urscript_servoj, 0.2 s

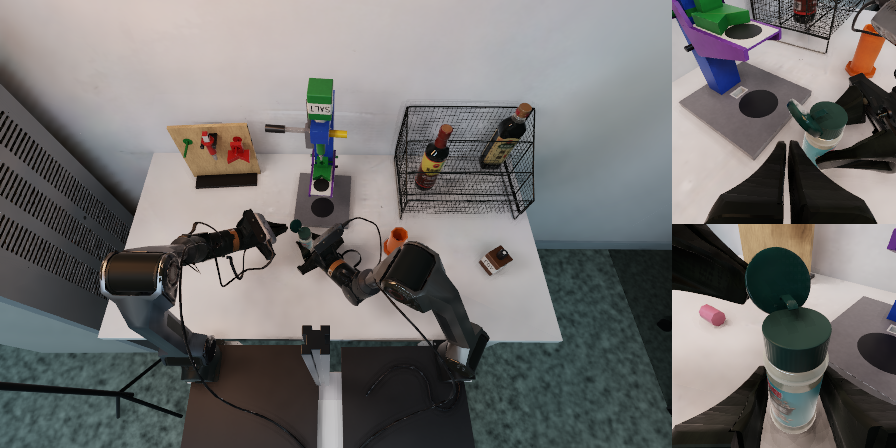R joints 57 123 -41 20 -59 -7, 303 65 58, 71 60 -35, 65 -76 2, 38. L joints -1 98 -30 75 -53 -30, 313 125 113, 46 -75 -48, -86 -50 -4, 0. Camera -110 0 965, 46 -2 -89, 0 -100 2
servoj([0.9879, 2.1492, -0.7222, 0.3429, -1.0216, -0.1213]) # right
rq_move(158) # right
servoj([-0.0122, 1.7141, -0.5259, 1.3150, -0.9208, -0.5294]) # left
rq_move(255) # left

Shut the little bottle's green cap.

servoj([0.9887, 2.1783, -0.7118, 0.3316, -1.0437, -0.0993]) # right
rq_move(201) # right
servoj([-0.0060, 1.7386, -0.5183, 1.3365, -0.9229, -0.5361]) # left
